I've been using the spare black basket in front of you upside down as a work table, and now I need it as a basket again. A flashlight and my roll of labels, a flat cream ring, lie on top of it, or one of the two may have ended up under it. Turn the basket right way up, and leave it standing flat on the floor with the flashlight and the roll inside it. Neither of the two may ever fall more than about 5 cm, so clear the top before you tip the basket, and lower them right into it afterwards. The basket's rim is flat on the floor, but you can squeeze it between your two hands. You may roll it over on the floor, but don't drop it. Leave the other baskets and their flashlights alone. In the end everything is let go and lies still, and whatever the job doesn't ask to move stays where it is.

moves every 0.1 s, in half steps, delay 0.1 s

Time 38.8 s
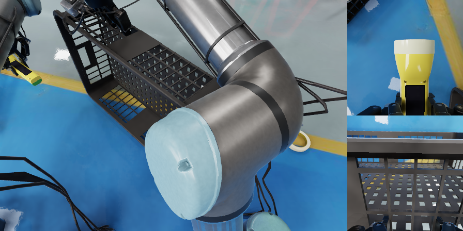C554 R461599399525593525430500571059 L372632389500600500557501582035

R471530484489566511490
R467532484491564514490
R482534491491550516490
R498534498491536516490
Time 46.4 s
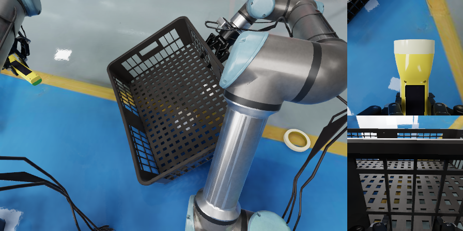C554 R535651429440576476462500593059 L372632389500600500557501582035

R518548505493500514490
R518548505493500514490
R518546505493500514490
R516546505493500514490
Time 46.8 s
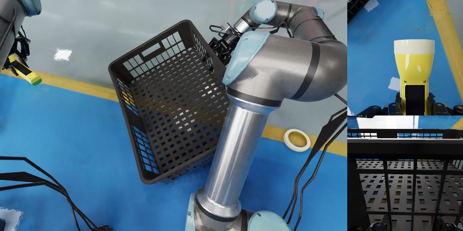C554 R538656430436572474462500593059 L372632389500600500557501582035

R516546505493500514490
R514548505493500514490
R514548503493500514490
R514550503493500514490
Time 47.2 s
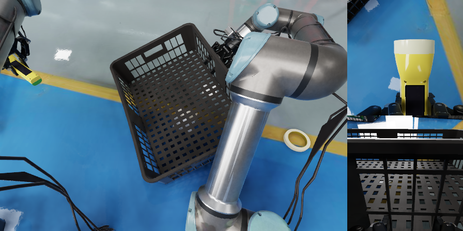C554 R541662431431567472462499593059 L372632389500600500557501582035

R514550503493498514490
R514550503491498514490
R512548503493498514490
R510548503491500514490
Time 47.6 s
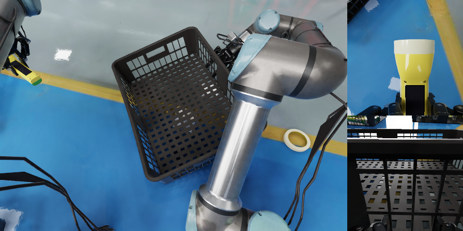C554 R543667432427562471462499593059 L372632389500600500557501582035

R508548500493500514490
R508550500493500514490
R508550500493500514490
R508552500493500514490
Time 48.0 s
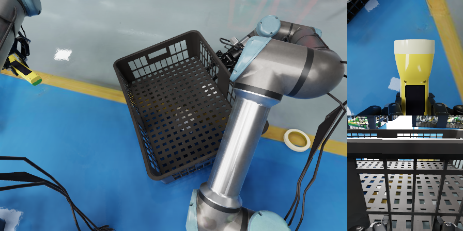C554 R545672432424558469462499593059 L372632389500600500557501582035

R508552500491500514490
R506552500491500514490
R506550500493498514490
R504548500493498514490
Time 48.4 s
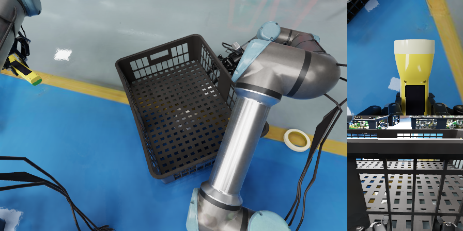C554 R546678433421552468463500593059 L372632389500600500557501582035

R502544500493498514490
R502540498493498514490
R500538498493500512490
R500534496493500512490
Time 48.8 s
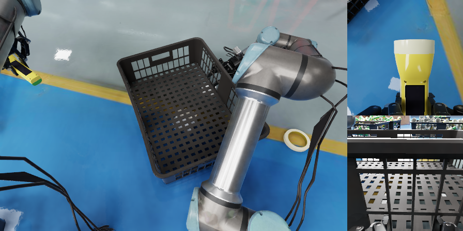C554 R547683434418546467462499593059 L372632389500600500557501582035

R498532496493500510490
R498528496496500508490
R496526496496500508490
R496524498496500508490
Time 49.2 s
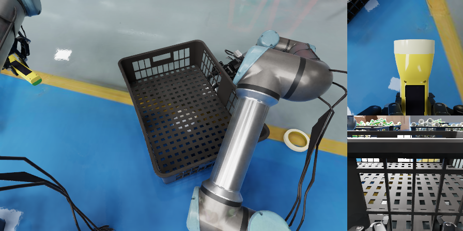C554 R548686434416542466462499593059 L372632389500600500557501582035

R496522498496498506490
R496520498496498506490
R496520496496498506490
R496518496
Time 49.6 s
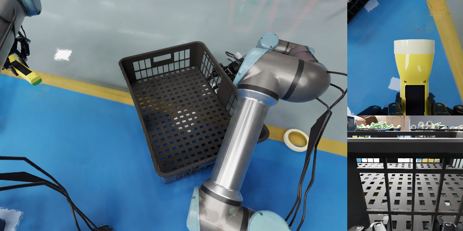C554 R548688434415540466462499593059 L372632389500600500557501582035

R496516496
R496514496
R496514496498500504490
R496512496
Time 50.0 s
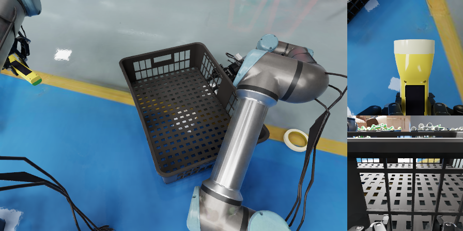C554 R548689434414538465462500593059 L372632389500600500557501582035

R496512496
R496512496
R494512496
R494512496
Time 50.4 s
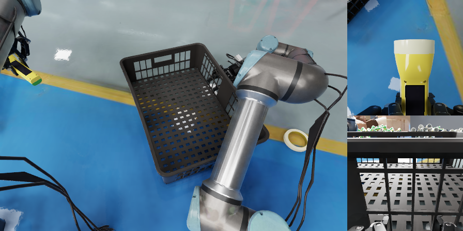C554 R548690434414537465462499593059 L372632389500600500557501582035

R494514496
R496514498
R496514496
R496514496
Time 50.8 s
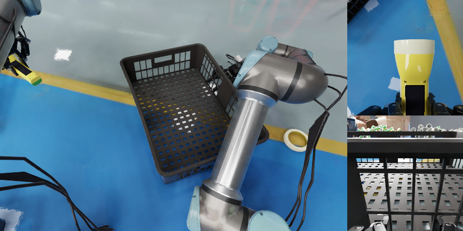C554 R549691434414537465463499593059 L372632389500600500557501582035

R496512496
R496510496
R496510496
R496510496
R494510496
R494510496
R494510496
R494510496
R494510496
R494510496498498500514
R494510496498498500513
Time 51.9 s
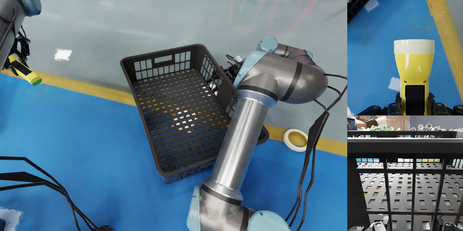C554 R549692434414537465463499593059 L372632389500600500557501582035

R494510496498498500513
R494510496498498500513
R494510496498498500512
R494506496
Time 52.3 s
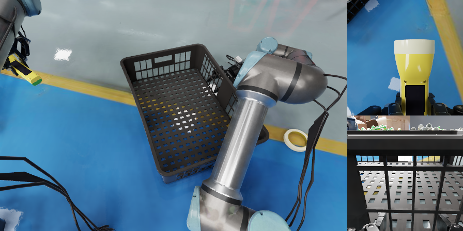C554 R549692434414537465462499593072 L372632389500600500557501582035

R494506496
R494506494
R494504494
R494504494
R494504494
R494504496
R508494500
R524484507496498498500
R551458519498498494500
R577434530501498490500
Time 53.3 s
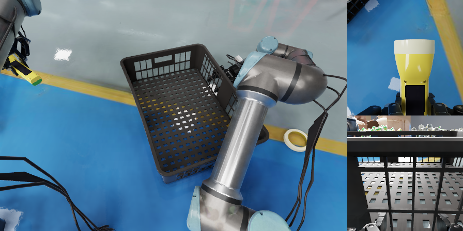C554 R550691434414537465462500592072 L372632389500600500557501582035

R582408532505500480516
R582386532509500472516
R567368526512500465516
R551350519516500461516
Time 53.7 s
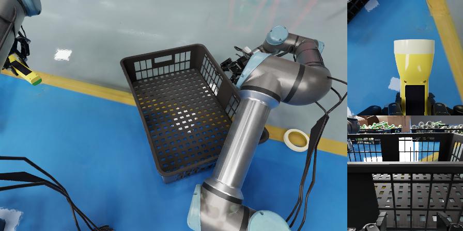C554 R559682438417543465462501592077 L372632389500600500557501582035

R533342512516500459506
R518336507518500457500
R502334500518500455500
R488334495518500455500
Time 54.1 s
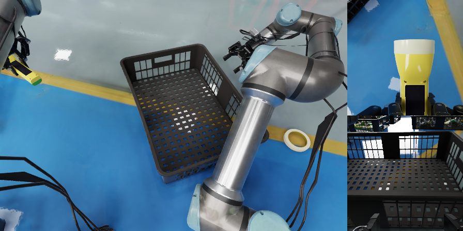C554 R565663440425559469462501592088 L372632389500600500557501582035

R486374495514500465500
R486416493509500476500
R488454495505500486500
R492478498502500492500
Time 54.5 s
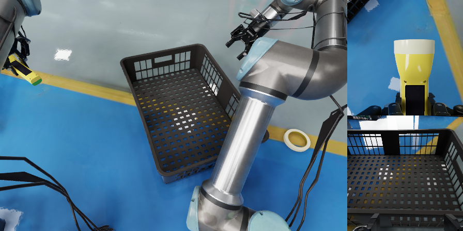C554 R564646440436572473462501593088 L372632389500600500557501582035

R492490498
R494496498
R494498498
R494500498
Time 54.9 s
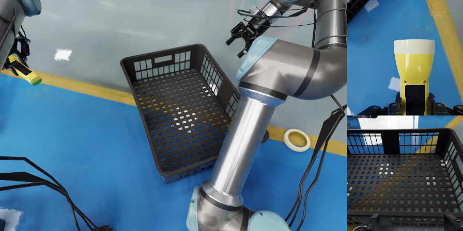C554 R564645440437573473462501593088 L372632389500600500557501582035

R494500498
R496500498
R496500498
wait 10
R506504500
R522512497502500498500
R547524490504502492500
R577540482507504486500
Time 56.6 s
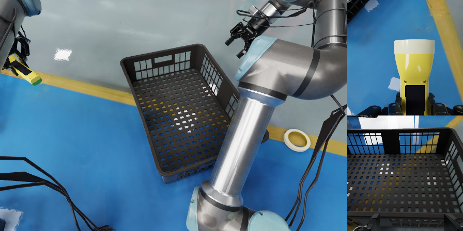C554 R564646439438573473462501593088 L372632389500600500557501582035

R608556472509508480500
R636570459511510475500
R659584442514514471500
R676596425514516465500
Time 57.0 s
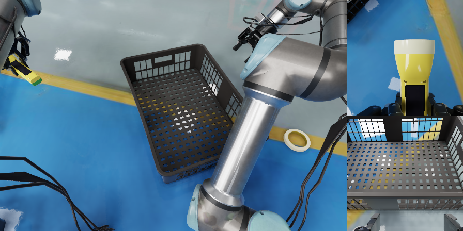C554 R578653436443580478465501594088 L372632389500600500557501582035

R687604406514518461500
R692608386514520457500
R691610366514522455500
R684610350513524453500
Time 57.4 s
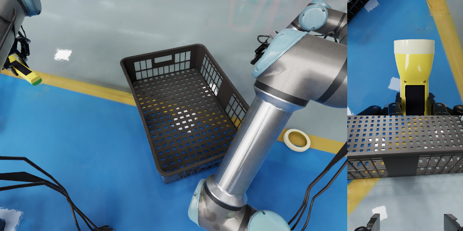C554 R600665424456589487472500596088 L372632389500600500557501582035

R671606335511526450500
R656600324509528450500
R638592319507528452500
R618582320506528454500
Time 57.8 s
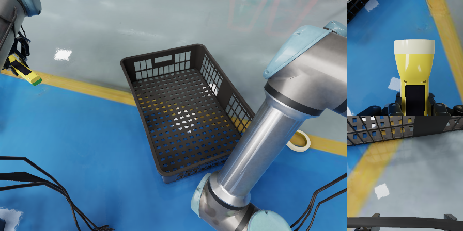C554 R621678405475597495483500598088 L372632389500600500557501582035

R597572325504526458500
R577560338504524462500
R560548357502522466500
R542538382501518472500
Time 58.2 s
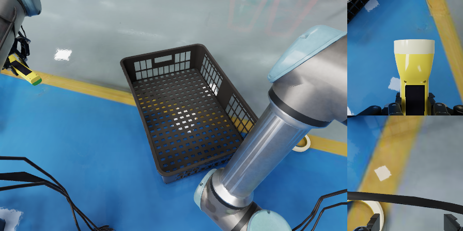C554 R632686385491600499493500600088 L372632389500600500557501582035

R529526413501514480500
R517516443501508488500
R510510466500506494500
R505506482
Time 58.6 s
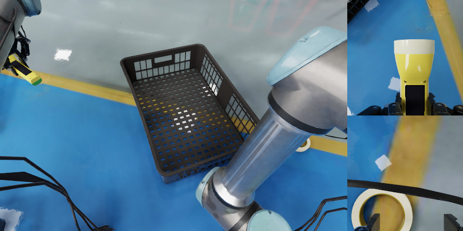C554 R635689375499600500498500600088 L372632389500600500557501582035

R504502492
R502502496
hold
hold
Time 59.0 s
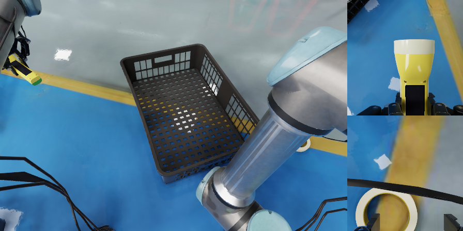C554 R635690374500600500499500600088 L372632389500600500557501582035

R506512502500500500483
R510522505500500500483
R514532509500500500483
R516538509
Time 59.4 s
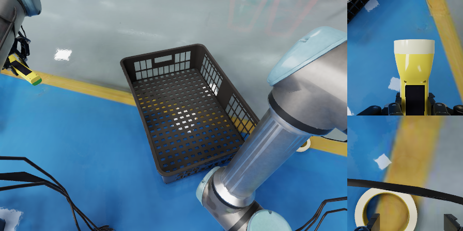C554 R636691374500600500499500600077 L372632389500600500557501582035

R514542509500500500476
R510542507500498500482
R508538504500498500482
R504536502498500500482
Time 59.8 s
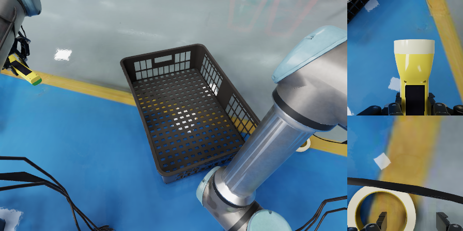C554 R637695375500600500499500600060 L372632389500600500557501582035

R502526500498500500460
R500518498498500500460
R500512500500500500460
R498508500500500500460
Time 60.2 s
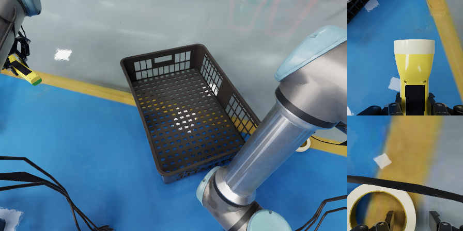C554 R638698375500600500499500600042 L372632389500600500557501582035

R498506500500500500460
R498504500500500500473
R498504500500500500485
R498504500500500502485
